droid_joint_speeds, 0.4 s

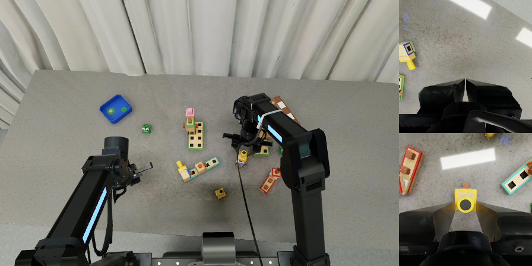R joints 16 137 104 -70 -7 29, 372 -119 91, -26 7 -96, 24 97 0, 31. L joints 2 83 48 -46 -3 -18, 259 268 169, 16 7 -99, -35 94 1, 2. Camera 55 30 936, 43 1 -90, -1 -100 -2

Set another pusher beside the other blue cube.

[-0.01, 0.08, -0.02, 0.11, -0.02, 0.04, 1.00, 0.35, -0.26, -0.07, -0.01, 0.04, 0.39, 0.97]
